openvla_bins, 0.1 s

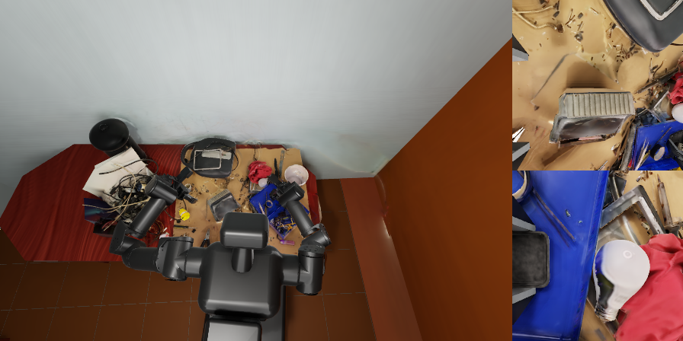R 119 148 1533, -33 19 92, 62 -69 37, 55. L -347 142 1323, 45 37 82, 60 55 -58, 76. Camera 1461, 1 -47 -89

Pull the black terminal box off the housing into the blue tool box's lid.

128 128 128 128 128 128 173 128 128 128 128 128 128 184
